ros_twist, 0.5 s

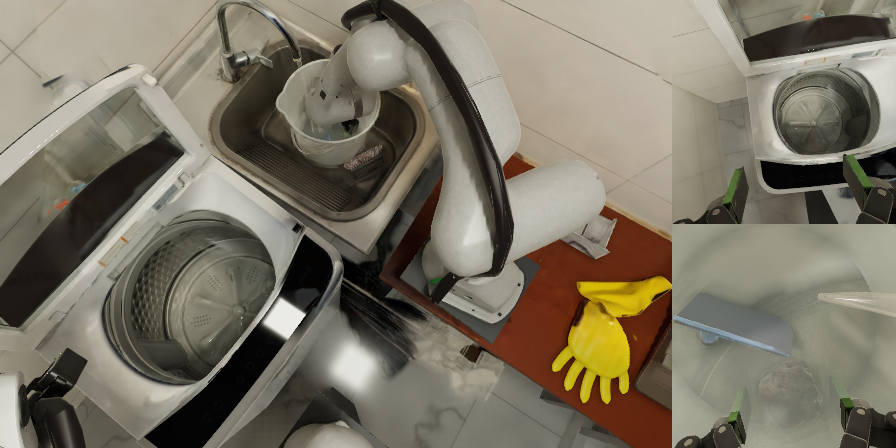R 508 -500 -162, 3 6 -100, 98 -20 1, 75. L 349 310 521, 50 2 -87, -1 -100 -3, 87. Camera 98 56 1052, 17 -23 -96, -80 -60 0

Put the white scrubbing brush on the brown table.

right_twist: {linear: {x: -0.049, y: 0.020, z: 0.245}, angular: {x: 0.05, y: 0.06, z: -0.07}}
right_gripper: {position: 0.023}
left_twist: {linear: {x: 0.000, y: 0.000, z: 0.000}, angular: {x: 0.00, y: 0.00, z: 0.00}}
left_gripper: {position: 0.088}
